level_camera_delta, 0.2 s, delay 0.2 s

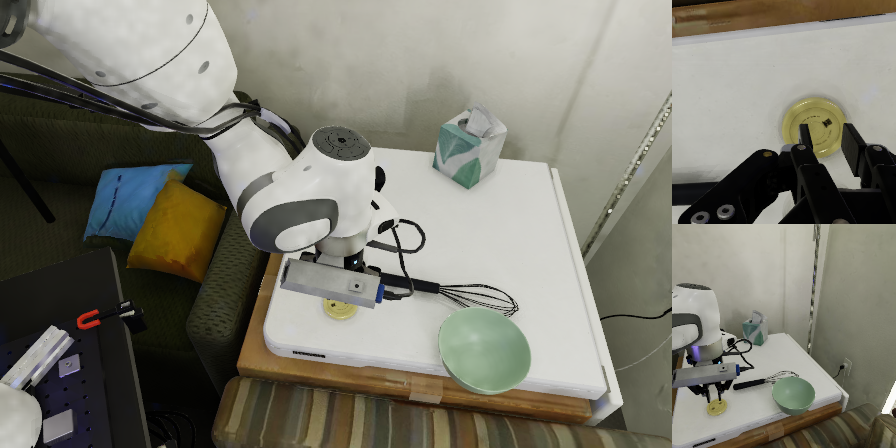R 4 665 431, -1 100 3, -97 -2 26, 29. Camera 739, 0 74 67, 100 0 0

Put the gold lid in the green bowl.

R505526521504498497559
